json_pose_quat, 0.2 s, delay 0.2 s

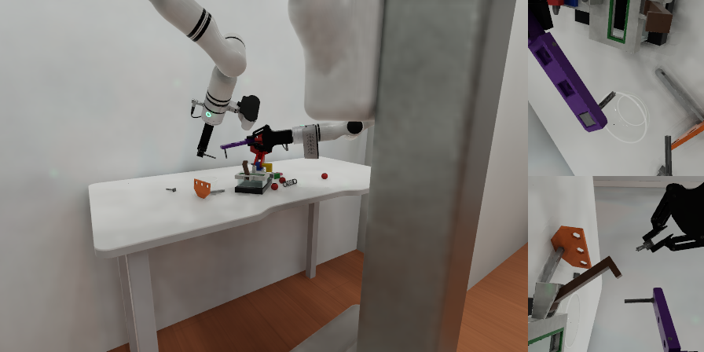R 319 75 169, 67 74 -12, 2 15 99, 17. L 323 248 148, 69 -6 -72, -58 55 -60, 11. Camera -428 576 273, 78 -58 -24, -60 -80 0
{"right": {"position": [0.319, 0.075, 0.169], "rotation": [0.265, 0.238, 0.710, 0.608], "gripper": 0.017}, "left": {"position": [0.323, 0.248, 0.148], "rotation": [0.313, -0.429, 0.824, -0.199], "gripper": 0.011}}

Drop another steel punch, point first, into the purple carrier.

{"right": {"position": [0.318, 0.075, 0.168], "rotation": [0.262, 0.240, 0.710, 0.608], "gripper": 0.002}, "left": {"position": [0.322, 0.233, 0.180], "rotation": [0.409, -0.314, 0.829, -0.216], "gripper": 0.000}}
